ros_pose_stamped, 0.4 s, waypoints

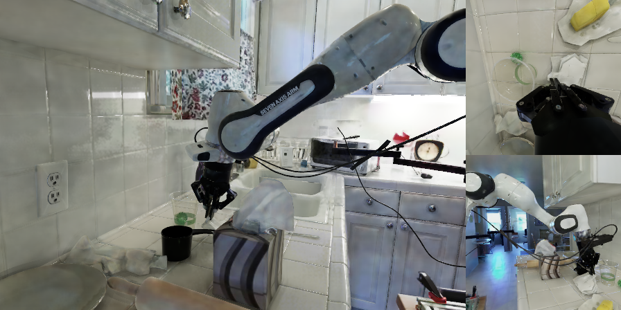R 654 -175 70, 18 -14 -97, -98 8 -19, 8. Camera 433 566 356, 21 -97 -15, -98 -21 3
pose: {position: {x: 0.6543, y: -0.1751, z: 0.0695}, orientation: {x: -0.668, y: 0.735, z: -0.113, w: 0.022}}
gripper: {position: 0.0082}

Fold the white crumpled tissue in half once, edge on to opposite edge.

pose: {position: {x: 0.6524, y: -0.1749, z: 0.0702}, orientation: {x: -0.665, y: 0.738, z: -0.111, w: 0.015}}
gripper: {position: 0.0002}
